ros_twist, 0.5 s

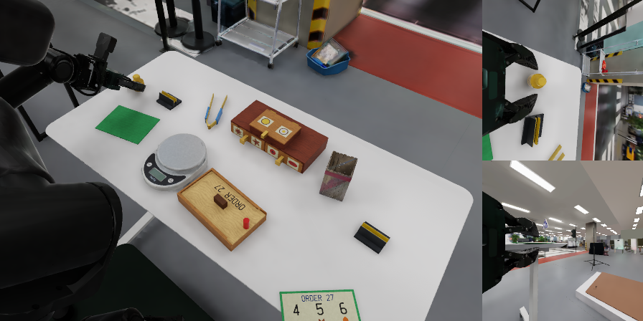R 179 -402 5, 64 -77 0, 0 -1 -100, 29. L 551 462 23, 74 10 -67, 13 -99 0, 68. Camera 5 -475 805, 50 41 -76, 64 -77 0

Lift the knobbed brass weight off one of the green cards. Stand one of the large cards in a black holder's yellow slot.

right_twist: {linear: {x: 0.057, y: -0.068, z: -0.007}, angular: {x: 0.00, y: 0.00, z: 0.00}}
right_gripper: {position: 0.028}
left_twist: {linear: {x: -0.066, y: -0.025, z: 0.072}, angular: {x: 0.00, y: 0.07, z: 0.02}}
left_gripper: {position: 0.068}
